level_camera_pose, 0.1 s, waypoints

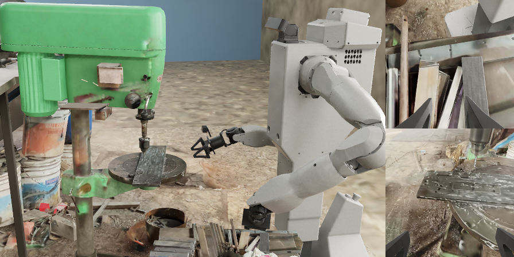R 9 720 2021, -92 37 -12, -13 -1 99, 89. L 241 844 1515, 7 74 67, 98 7 -18, 35. Camera 926, 0 28 96, 100 0 0
R502680755408537488487499599089 L560711629507574567598507482035

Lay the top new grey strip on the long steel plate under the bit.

L568719625512576564598502479044
